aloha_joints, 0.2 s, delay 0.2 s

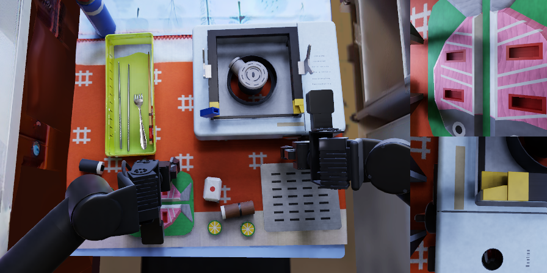R joints -25 -49 58 -104 -108 39 -61, 347 -192 44, 21 1 -98, 5 -100 0, 59. L joints -2 34 -41 -107 -98 -38 -63, 319 141 14, 38 1 -93, -4 100 0, 60. Camera 230 11 843, 19 2 -98, 1 -100 -2
[-0.044, 0.594, -0.718, -1.869, -1.715, -0.656, -1.095, 0.56, -0.431, -0.855, 1.005, -1.809, -1.886, 0.679, -1.064, 0.55]

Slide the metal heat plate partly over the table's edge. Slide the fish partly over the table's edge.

[-0.044, 0.592, -0.725, -1.853, -1.729, -0.648, -1.080, 0.56, -0.395, -0.810, 0.986, -1.744, -1.814, 0.692, -1.017, 0.56]
